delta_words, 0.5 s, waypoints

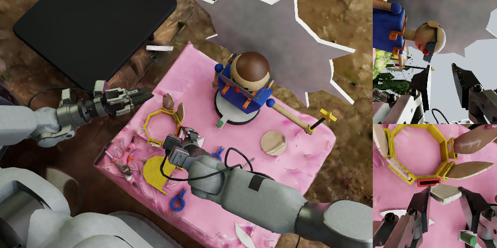R -14 1167 284, -18 79 58, 39 -48 78, 35. L -103 1001 354, 96 -11 25, -16 -96 22, 24. Camera 1275, 0 97 26, 100 0 0

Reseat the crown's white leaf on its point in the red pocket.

R right 68 up 47 near 40 tipaway 26 ccw 19 tipright 6 close 34 L right 49 down 3 near 27 tipaway 30 cw 12 tipright 3 close 1
